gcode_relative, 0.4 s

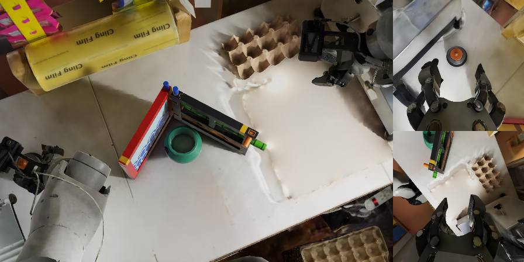R 452 -366 286, 27 39 -88, 84 -54 1, 49. L 553 258 95, 53 48 -70, 67 -74 0, 79. Camera 200 2 1063, 28 -12 -95, -39 -92 0

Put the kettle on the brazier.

T1 G91 G1 X0.0 Y0.0 Z0.0 A0.0 B0.0 C0.0 S50.0
T2 G91 G1 X0.4 Y3.9 Z-7.6 A0.0 B0.0 C0.0 S79.8
